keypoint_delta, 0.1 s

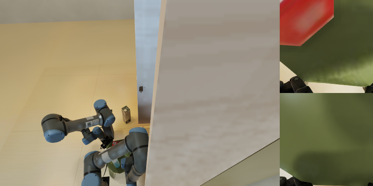R -29 1537 410, -11 99 9, 63 0 78, 73. L -319 1547 617, 28 96 -9, -64 12 -76, 75. Camera 1739, 0 75 66, 100 0 0

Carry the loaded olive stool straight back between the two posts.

R480501500523500531472500468 L484499498525495528476504470
